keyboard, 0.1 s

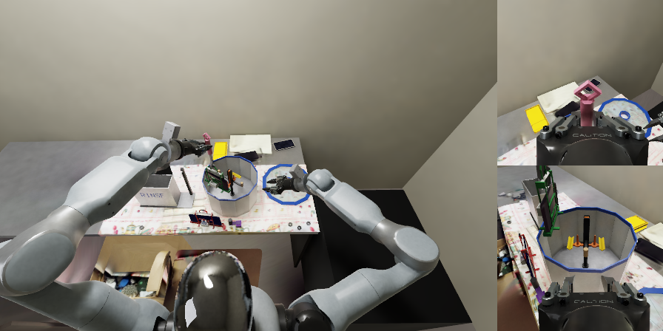R 68 908 623, -65 65 40, 52 -1 86, 44. L -172 662 654, 44 59 68, 84 0 -54, 20. Camera 1164, -1 77 64, 100 2 0

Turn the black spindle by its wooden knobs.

R> x1 L> f4 x20
